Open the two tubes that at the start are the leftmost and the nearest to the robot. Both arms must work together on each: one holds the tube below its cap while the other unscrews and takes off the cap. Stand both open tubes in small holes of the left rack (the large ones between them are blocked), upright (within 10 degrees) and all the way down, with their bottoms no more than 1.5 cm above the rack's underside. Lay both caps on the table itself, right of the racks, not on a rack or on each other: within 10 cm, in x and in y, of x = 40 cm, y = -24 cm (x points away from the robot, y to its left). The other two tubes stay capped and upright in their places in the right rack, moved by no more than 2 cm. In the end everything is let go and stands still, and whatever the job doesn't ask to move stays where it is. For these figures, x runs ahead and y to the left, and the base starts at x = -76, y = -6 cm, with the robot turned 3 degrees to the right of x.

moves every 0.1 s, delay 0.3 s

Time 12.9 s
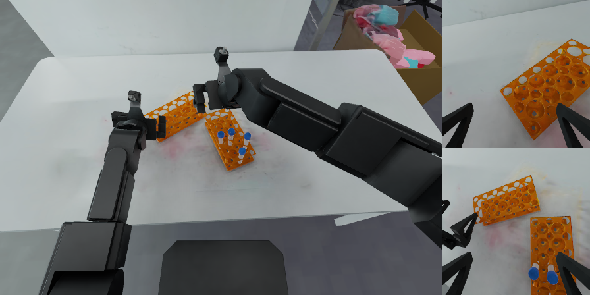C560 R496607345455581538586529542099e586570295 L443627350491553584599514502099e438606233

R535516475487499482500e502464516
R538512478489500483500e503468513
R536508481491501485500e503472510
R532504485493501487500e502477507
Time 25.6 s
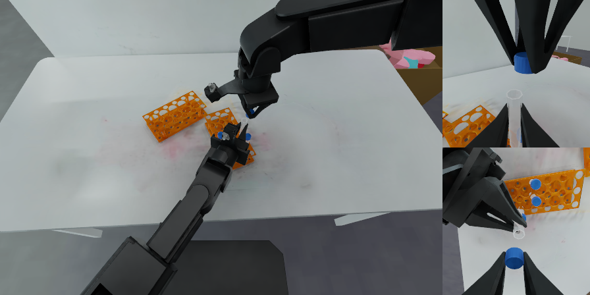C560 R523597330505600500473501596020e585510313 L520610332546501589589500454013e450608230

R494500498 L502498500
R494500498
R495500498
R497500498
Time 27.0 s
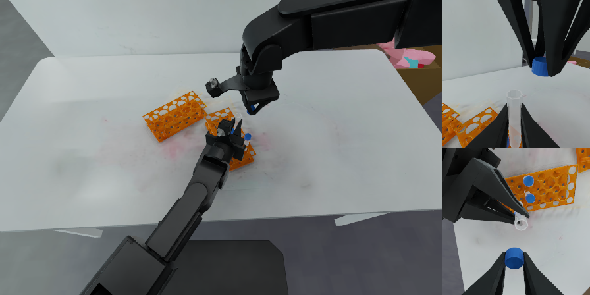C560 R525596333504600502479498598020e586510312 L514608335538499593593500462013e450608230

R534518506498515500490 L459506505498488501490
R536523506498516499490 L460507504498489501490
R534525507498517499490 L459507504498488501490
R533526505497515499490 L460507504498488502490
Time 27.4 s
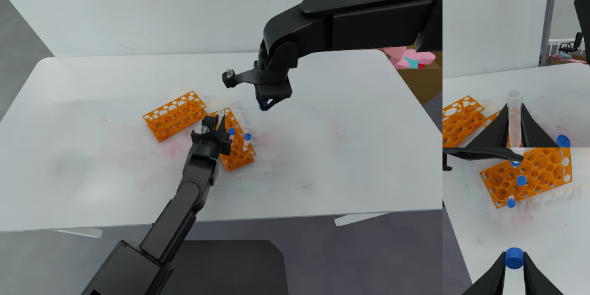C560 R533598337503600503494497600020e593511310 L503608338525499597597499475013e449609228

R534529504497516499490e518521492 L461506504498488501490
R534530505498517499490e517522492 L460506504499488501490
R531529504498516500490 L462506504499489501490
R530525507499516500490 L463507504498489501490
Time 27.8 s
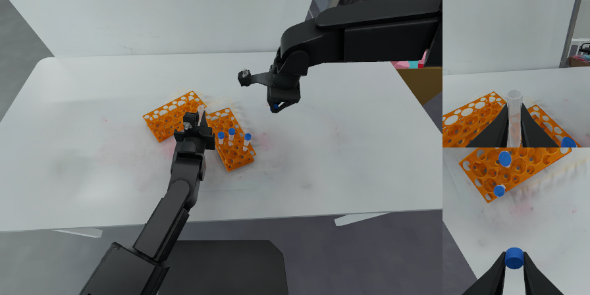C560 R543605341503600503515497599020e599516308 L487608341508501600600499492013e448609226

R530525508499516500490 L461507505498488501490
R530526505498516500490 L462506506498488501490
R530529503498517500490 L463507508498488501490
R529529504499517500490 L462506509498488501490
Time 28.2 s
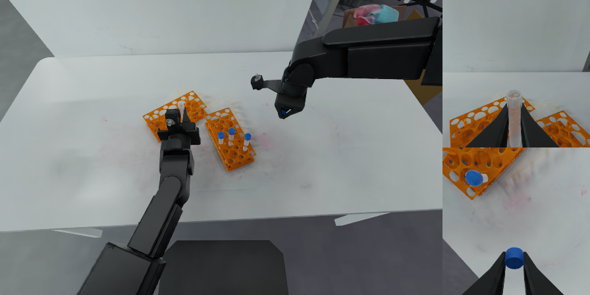C560 R550614343502600502531498595020e602522306 L475608343494500600600499506013e448608225

R527528503498516500490 L463507508498489501490e496498508
R526531502498516500490 L465512507498488501490e498499509
R525531503499516500490 L468516507498489501490
R522530501498514500490 L470518506498490500490
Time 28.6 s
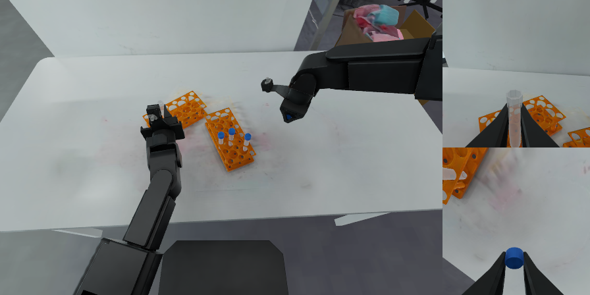C560 R557623346501600502548498588020e604528305 L460608345478502597597499522013e448608227

R516521499498510499490 L479515503498493500490
R511517499499509499490 L491515501498497500490
R504516499499508501490 L499515500
R503519496498507501490 L499516499
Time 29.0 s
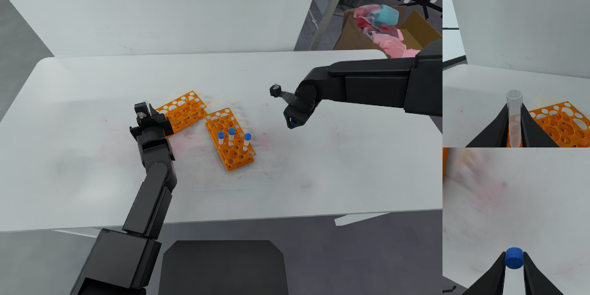C560 R563633348501600501563499578020e604534304 L449612348465502594594500535013e448608230

R504518496498506500490 L499514499
R505514497498506500490 L499511499
R504512498499505500490 L500511499
R504512497499505500490 L500510499
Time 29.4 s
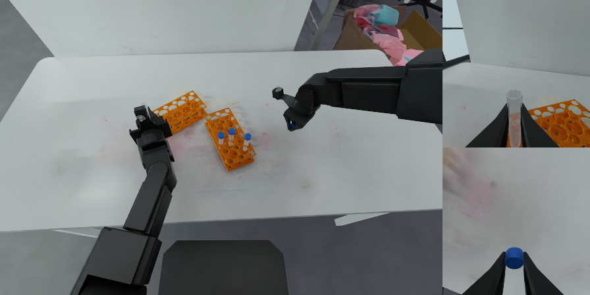C560 R564637348500600501569499572020e603538304 L447615348463502593593501537013e448608231

R503513496498505500490 L499511500e497499503
R503513496498505500490 L499510500e497499503
R504510496499503500490 L501507500
R503506496 L498506499
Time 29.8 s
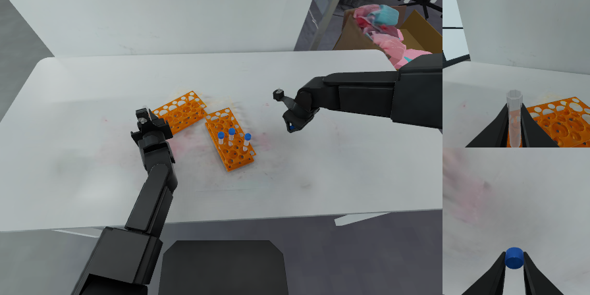C560 R565640349500600501573499568020e602540303 L447617348463502593593500537013e448608231

R504505496 L498505499
R504505496 L498505499
R504505496 L498505499
R504505496 L498505499
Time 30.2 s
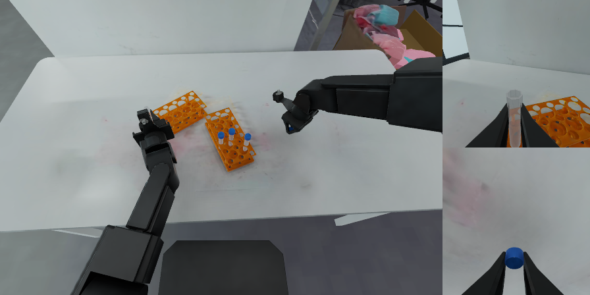C560 R565642349500600501574499567020e601541303 L448618348463502593593499537013e448608232

R503504496 L498503499
R503502498 L498501499
R502500499 L498501499
R502500500
R502500500
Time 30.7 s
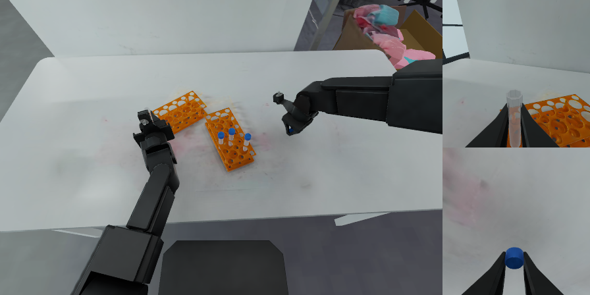C560 R565643348500600501575500566020e601542303 L448619348463503593593499537013e448608232

hold
hold
hold
hold
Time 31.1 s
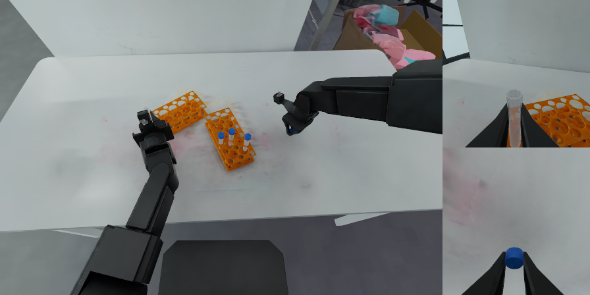C560 R565643348500600500575500566020e601542303 L448619348463503593593500537013e448608232

R500501499 L500503501
R500502499 L500505502
L500506501
R501503501 L500505502
R500504501 L501504502
R500503501 L500503502
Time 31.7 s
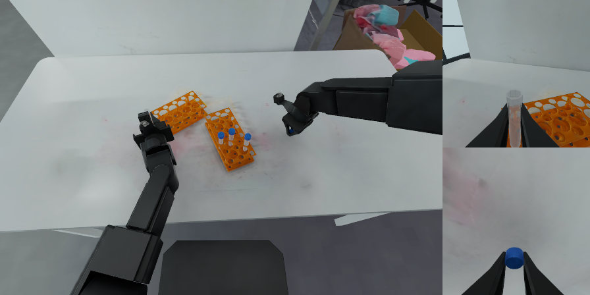C560 R566644348500600500575500566020e601542303 L448621348462503593593501538013e448608232

R497504500 L500502502
R496505501 L501503503
R495505500 L501503503
R496505500 L501504503
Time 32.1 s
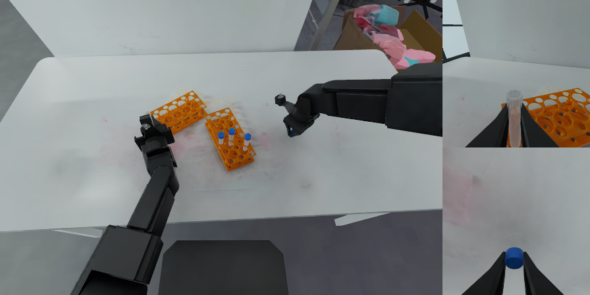C560 R567645348500600500576500565020e601543303 L448624347463503593593501537013e448608232

R496505501 L501504503
R497505501 L501504502e498499506
R496506500 L501504502e498499506
R496506500 L504503503
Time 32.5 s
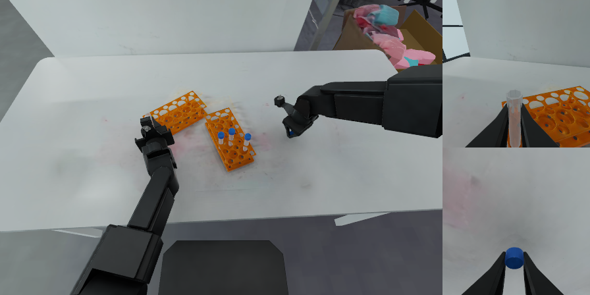C560 R567647348500600500576500565020e600544303 L447626347463503593593502537013e448608232

R496505500 L502502503
R497505500 L502503503
R497506500 L502504503
R497506500 L502504503
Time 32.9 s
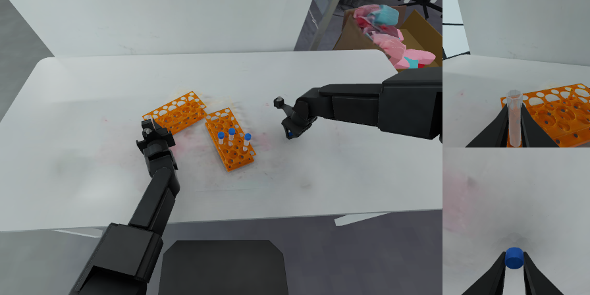C560 R566649348500600500576500565020e599546303 L447629347462504593593501538013e448608233

R497506500 L502504503
R497506500 L503504503
R498505500 L503503503
R498506500 L502504503
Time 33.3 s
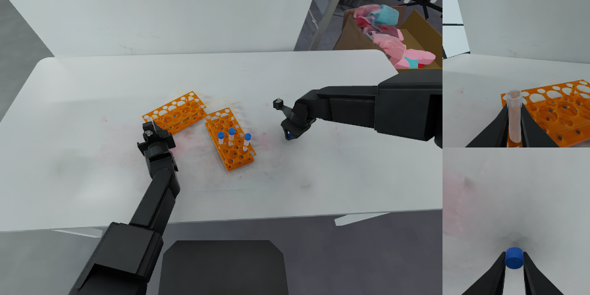C560 R566651348499600500576500565020e598547303 L447631347462503593593501538013e448608233

R498506500 L502504503
R497506500 L501503503
R497506500 L501504502
R497506501 L502504502
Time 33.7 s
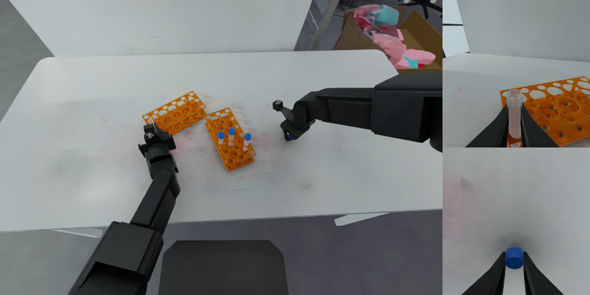C560 R566653348499600500576501564020e597548303 L447633347463503593593502537013e448608234

R498505501 L503504503
R498503500 L503501503e500499506
R498501500 L504499503e500499505
R498501500 L506498503
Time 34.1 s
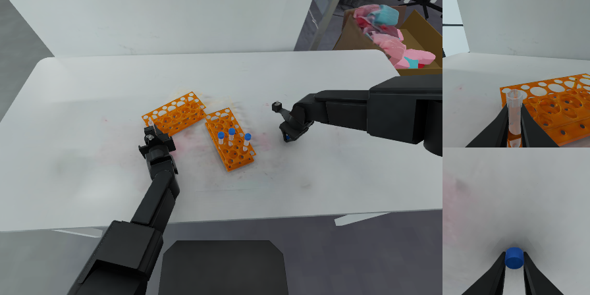C560 R566655348499600500576501564020e596550303 L446636347463503593593502537013e448608234

R498501500 L504499502
R498501500 L504499502
R498501499 L504499502
L504499502
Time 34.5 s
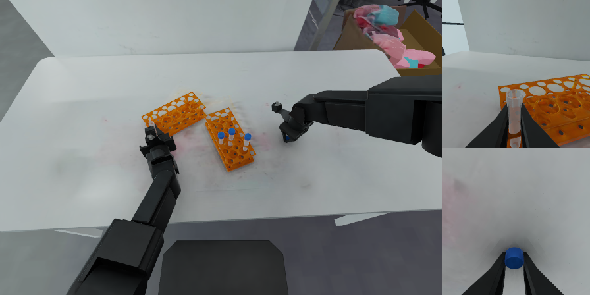C560 R566655348499600500576501565020e595550303 L447636347462503593593500538013e448608235

L503499501
L502498501
hold
hold
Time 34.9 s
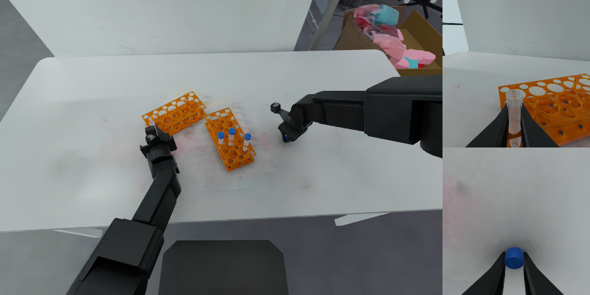C560 R566655348500600500576500565020e595550303 L447636348462503593593501538013e448608236

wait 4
R500500500500500500516 L500499500500500500525
R500499500500500500516 L500499500500500500525
R500500500500500500514 L500499500500500500520
R498499499
R497499498
R497499498
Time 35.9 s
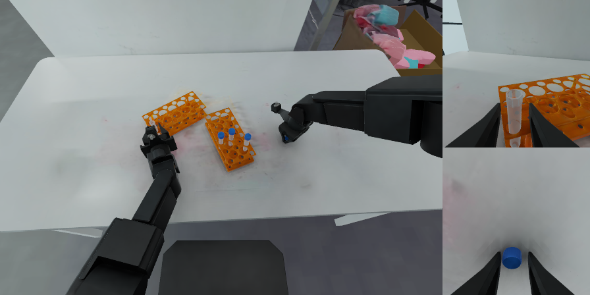C560 R566655349500600501576499565033e595550303 L447636348463503593593501537036e448608236

R497499498
R497490498499501500500 L502497495500502500500
R497481498499502500500 L504493490500504500500
R492468499500503502500 L508488481501507500500
R494456504502505502500 L506489474500509501500
R495459507502504503500 L503491477500508502500
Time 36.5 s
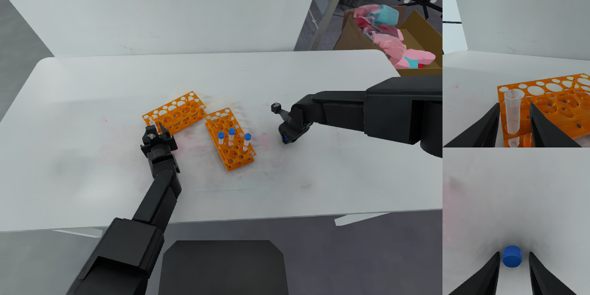C560 R566655347502600499576499565034e595549303 L448635348464504593593500536036e447608235

R487460505501504504500 L505486481502508501500
R485459502501505503500 L510484480501509500500
R483453502502504504500 L510485475501509501500
R481452504502505503500 L511486475501510501500
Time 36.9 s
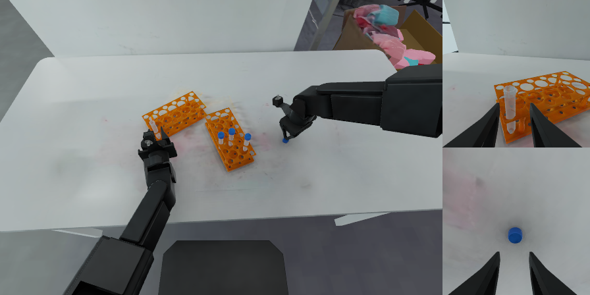C560 R564645346503600499580499561034e600543303 L452631341474504597597500526036e442607226

R479454503502505503500 L512486477501510501500
R475456500502503504500 L512484478501510501500
R471462499502504504500 L514485478500510501500
R467467499502505503500 L514485478501510501500
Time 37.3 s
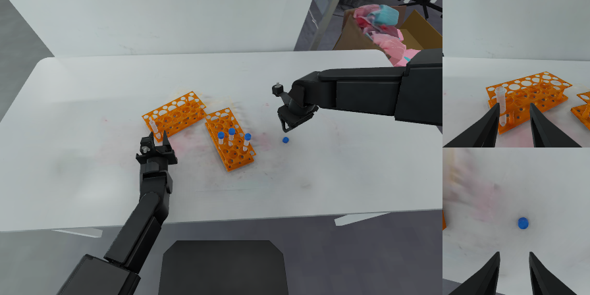C560 R559632345503600499584498554034e603537304 L457626334487503599599499513036e436606218

R463470497501503503500 L515485478501510500500
R452476496501501504500 L516486479500510500500
R451481497501502503500 L517486480500510500500
R453485495501503503500 L517486480501510500500
